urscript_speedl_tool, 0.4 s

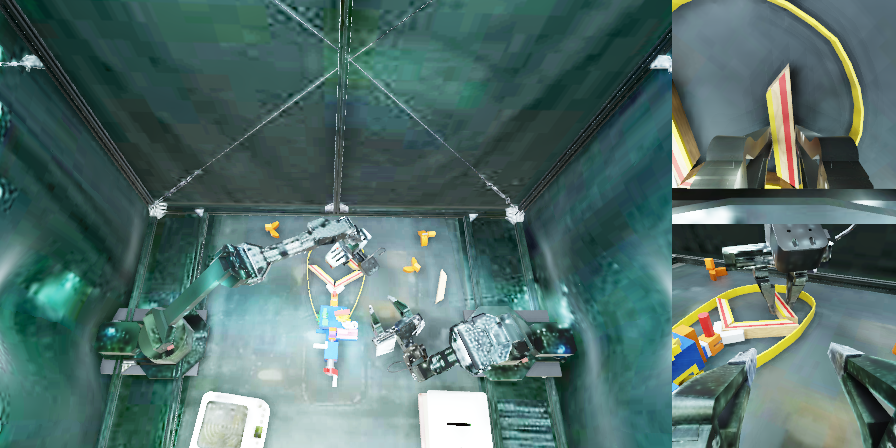R 154 1167 319, -46 9 88, 88 0 47, 51. L 61 1218 481, 5 100 -7, 76 1 65, 18. Camera 1231, 2 90 44, 100 -2 0

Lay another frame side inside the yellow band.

speedl(in_tool([0.001, 0.000, 0.000, 0.00, 0.00, 0.00]), a=5) # right
rq_move(2) # right
speedl(in_tool([0.004, -0.002, 0.000, 0.01, 0.00, 0.00]), a=5) # left
rq_move(94) # left
